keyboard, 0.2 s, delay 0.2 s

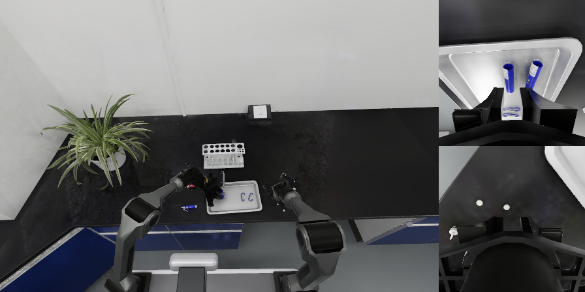R 253 882 393, 17 95 27, -73 -6 68, 24. L -27 884 424, 52 86 2, 0 -2 100, 20. Camera 921, -2 77 63, 100 3 0

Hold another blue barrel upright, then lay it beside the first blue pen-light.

R> x1 L> r1 x1
